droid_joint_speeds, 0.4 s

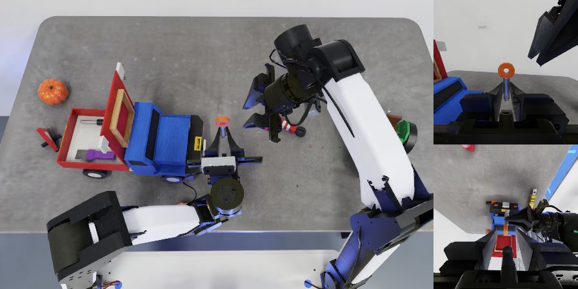R joints 24 104 116 -83 -28 119, 331 -78 261, 5 53 -85, -100 4 -3, 40. L joints -67 110 55 59 -67 0, 326 -29 195, 100 2 -2, 2 -100 6, 14. Camera 9 -5 835, 41 -1 -91, -1 -100 1

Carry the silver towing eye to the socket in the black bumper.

[0.00, 0.00, 0.00, 0.00, 0.00, 0.00, 0.56, -0.02, 0.20, 0.05, 0.34, 0.01, 0.27, 1.00]
